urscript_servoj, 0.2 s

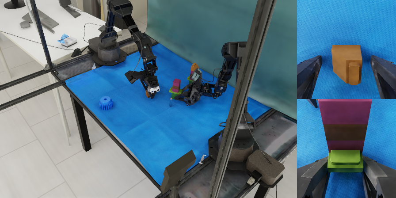R joints -36 27 43 -73 -59 21, 76 -59 18, -44 79 -42, 88 48 -1, 31. L joints -3 24 13 -1 52 102, -23 49 14, -1 0 -100, 26 96 0, 57. Camera -711 -804 891, 48 60 -64, 78 -63 0
servoj([-0.6212, 0.4762, 0.7584, -1.2817, -1.0265, 0.3714]) # right
rq_move(147) # right
servoj([-0.0562, 0.4229, 0.2323, -0.0094, 0.9120, 1.7881]) # left
rq_move(56) # left

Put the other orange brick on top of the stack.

rq_move(201) # right
servoj([-0.0523, 0.4216, 0.2346, -0.0154, 0.9062, 1.7958]) # left
rq_move(194) # left
